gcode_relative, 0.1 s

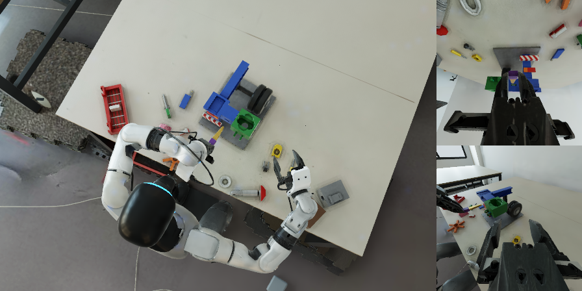R 333 -253 222, 73 65 -20, 66 -75 -1, 57. L 284 -23 157, 48 -15 -86, 19 98 -6, 19. Camera 27 -169 1398, 21 9 -97, 41 -91 0

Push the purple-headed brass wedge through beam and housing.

T1 G91 G1 X0.0 Y0.0 Z0.0 A0.0 B0.0 C0.0 S56.9
T2 G91 G1 X3.4 Y-3.1 Z1.5 A0.1 B-0.4 C0.0 S0.0
